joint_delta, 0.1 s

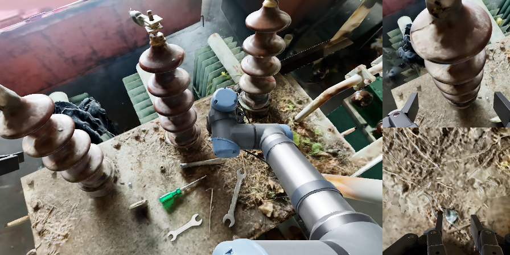R joints 88 -69 110 -131 -90 -288, 549 -161 42, -1 -1 -100, -96 -27 1, 35. L joints 73 -126 111 -102 -80 -16, 374 345 433, 49 2 -87, 1 -100 -2, 87. Camera 250 -44 857, 39 -3 -92, -4 -100 2

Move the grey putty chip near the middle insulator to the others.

R506519494487500487501
